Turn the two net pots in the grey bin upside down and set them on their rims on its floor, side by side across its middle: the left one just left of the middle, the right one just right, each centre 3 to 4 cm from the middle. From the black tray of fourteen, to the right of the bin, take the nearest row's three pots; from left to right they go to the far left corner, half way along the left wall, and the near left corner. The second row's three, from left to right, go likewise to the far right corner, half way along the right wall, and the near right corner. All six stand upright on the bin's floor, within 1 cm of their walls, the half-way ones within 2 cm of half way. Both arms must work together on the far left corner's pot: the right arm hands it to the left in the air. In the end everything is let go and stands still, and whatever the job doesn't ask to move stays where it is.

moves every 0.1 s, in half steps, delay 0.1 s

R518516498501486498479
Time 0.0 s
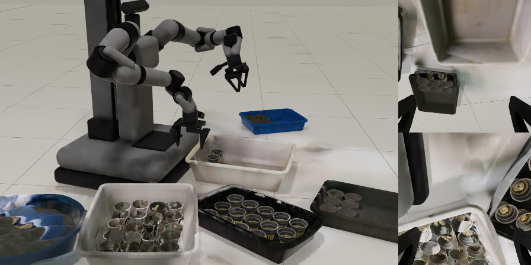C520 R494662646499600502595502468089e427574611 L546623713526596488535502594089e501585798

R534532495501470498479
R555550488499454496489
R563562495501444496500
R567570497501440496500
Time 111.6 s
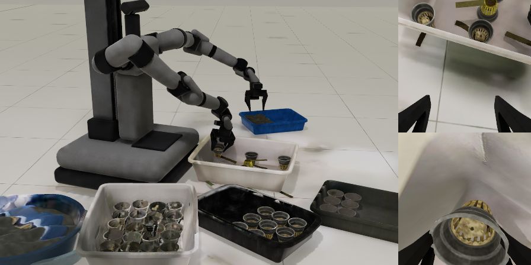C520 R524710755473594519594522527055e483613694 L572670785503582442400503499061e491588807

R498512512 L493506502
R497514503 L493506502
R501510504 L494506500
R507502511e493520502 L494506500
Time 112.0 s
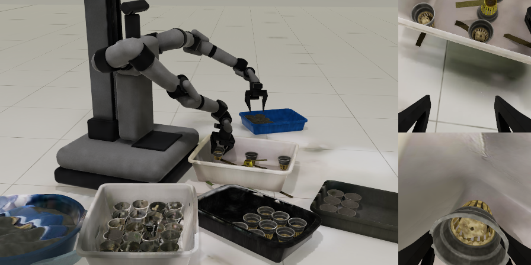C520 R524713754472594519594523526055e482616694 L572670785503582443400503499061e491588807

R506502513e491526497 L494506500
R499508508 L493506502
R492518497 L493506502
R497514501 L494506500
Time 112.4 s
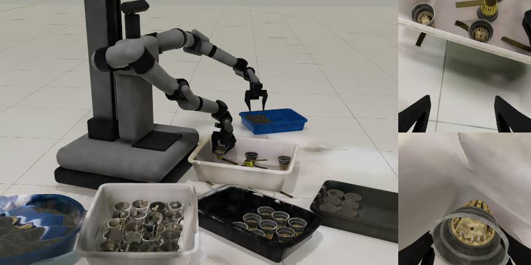C520 R525714756473594520594521527055e480619695 L572670785503582443400503499061e491588807

R504506508e490520503 L494506500
R504498512e490520498 L494506500
R497500508 L493506502
R497506497 L493506502
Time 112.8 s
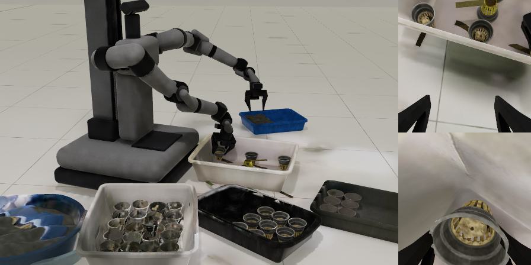C520 R525715757474594521594520527055e479621695 L572670785502582443400502499061e491588807

R499504497 L496504501
L496504501
L496504501
L496504501
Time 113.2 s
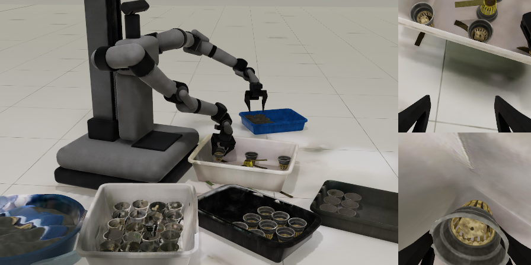C520 R525716756473594520594521527055e479622695 L572671785502582443400502499061e491588807

L496504501
L496504501
L496502501
hold
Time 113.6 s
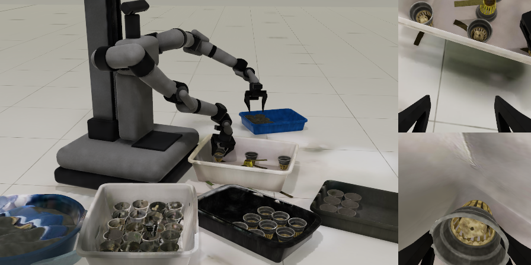C520 R525716756473594520594521527055e479622695 L571671785502582443400501499061e491588807

hold
hold
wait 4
R500498500500500500514
R501498498500500500508
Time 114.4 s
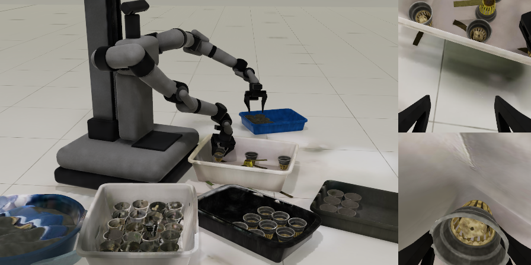C520 R525716756473594520594521527055e479622695 L571671785502582442400501499061e491588807

R501500498500500500507
Re493514495
R503482492e489524477
R502464488
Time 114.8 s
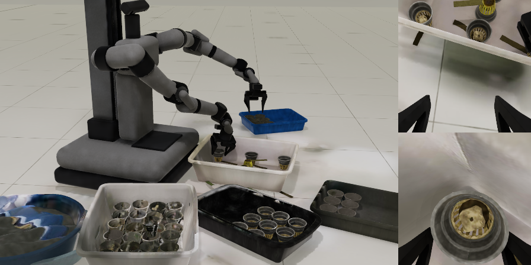C520 R525714757474594521594520528062e479622694 L571671785502582442400501499061e491588807

R498458465497500501518
R501454451496502501518
R489462419492500497510 L487512478500510500461
R478470392491500495500 L473522456503520499461
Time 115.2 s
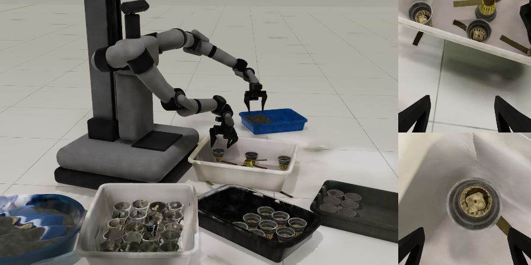C520 R526703753475594522594519528079e477627683 L571671784501582442400501499054e491588807

R469476369489500496500 L454534426503536497474
R468478361489502496500 L447538411501542496495
R469470368491500495500e484456373 L442542400501546496500
R469468369491500495500e484440379 L442546396501548496500
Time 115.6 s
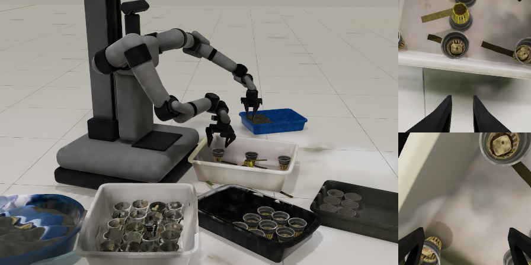C520 R521695732479596518595515528079e472627659 L561678771488583446402500522020e491590807

R477464368488500491500 L443544394499548496500
R479462371490502492500 L443542394499548496500
R475462374492502493500 L440540395499548496500
R472464373492502493500 L443540394499548496500
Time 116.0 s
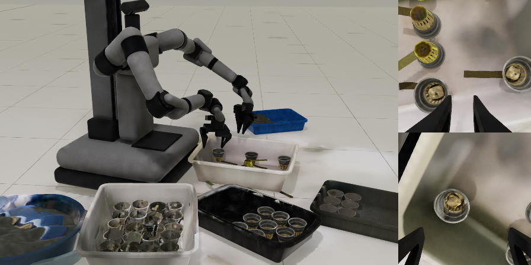C520 R517688712484598513595512528079e468617640 L550687754474585453413500549020e493597804

R472462373492502493500e444418414 L443540394499548496500
R475458374492502493500e439412421 L444540390499550496500
R476456372490502492500 L444536390499550496500
R470458376492502493500 L447536389498548495500
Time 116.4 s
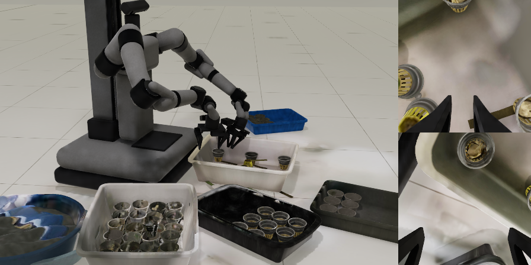C520 R512679685490599507596507528079e456602622 L535699732460586468437499577020e495610796

R470458376494502494500 L448536398499544497500e507566439
R474454373493502491500 L449536407499540497500e507562434
R474454378493502491500 L455526437499524497500
R470458383494502494500 L455522467498510499500
